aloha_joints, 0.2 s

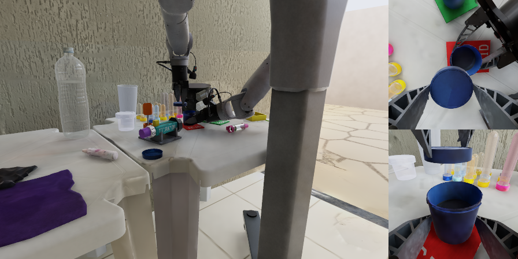R joints -47 -71 -24 -63 72 -35 -34, 467 6 21, 86 39 -34, 41 -91 -1, 53. L joints 17 -87 14 -41 -9 21 -66, 505 34 102, 1 1 -100, -96 27 -1, 59. Camera -316 613 254, 75 -61 -27, -63 -78 -1
[0.290, -1.512, 0.239, -0.710, -0.152, 0.375, -1.157, 0.71, -0.828, -1.235, -0.421, -1.095, 1.250, -0.602, -0.597, 0.64]

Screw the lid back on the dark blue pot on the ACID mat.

[0.310, -1.474, 0.213, -0.860, -0.173, 0.558, -1.116, 0.59, -0.828, -1.235, -0.421, -1.095, 1.250, -0.602, -0.597, 0.54]
